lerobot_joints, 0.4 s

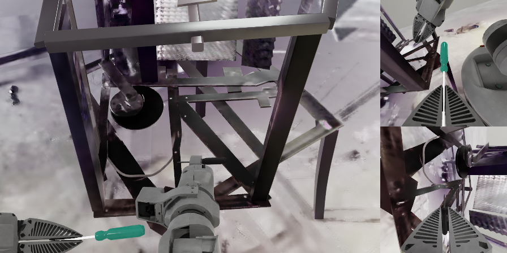R joints -49 -7 -56 -107 -111 -57 65, 513 -7 632, 79 -7 -61, 61 1 79, 12. L joints 72 65 4 -88 -19 -30 -57, 368 236 598, 24 -77 -59, -96 -8 -28, 4. Camera 52 17 1448, 56 -1 -83, -2 -100 0
{"right_j1.pos": -49.0, "right_j2.pos": -6.6, "right_j3.pos": -56.2, "right_j4.pos": -107.0, "right_j5.pos": -110.8, "right_j6.pos": -57.3, "right_j7.pos": 65.1, "right_grip.pos": 10, "left_j1.pos": 72.0, "left_j2.pos": 65.3, "left_j3.pos": 4.4, "left_j4.pos": -87.9, "left_j5.pos": -19.0, "left_j6.pos": -29.9, "left_j7.pos": -57.0, "left_grip.pos": 3}

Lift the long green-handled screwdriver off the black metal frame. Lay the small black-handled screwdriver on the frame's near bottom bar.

{"right_j1.pos": -59.8, "right_j2.pos": -6.1, "right_j3.pos": -56.3, "right_j4.pos": -110.8, "right_j5.pos": -114.7, "right_j6.pos": -55.2, "right_j7.pos": 64.1, "right_grip.pos": 0, "left_j1.pos": 72.0, "left_j2.pos": 65.3, "left_j3.pos": 4.4, "left_j4.pos": -87.9, "left_j5.pos": -19.0, "left_j6.pos": -29.9, "left_j7.pos": -57.0, "left_grip.pos": 0}
